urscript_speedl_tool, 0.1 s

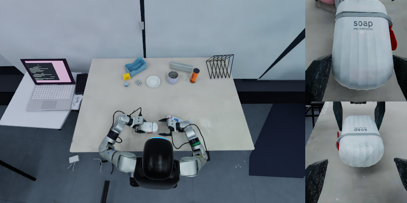R 50 996 332, -95 32 5, 6 1 100, 82. L -48 1002 339, 77 63 -5, -6 -2 -100, 67. Camera 1071, 0 89 46, 100 0 0

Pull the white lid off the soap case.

speedl(in_tool([-0.004, -0.002, 0.042, 0.01, 0.02, 0.01]), a=5) # right
rq_move(0) # right
speedl(in_tool([0.000, 0.000, 0.000, 0.00, 0.00, 0.00]), a=5) # left
rq_move(174) # left
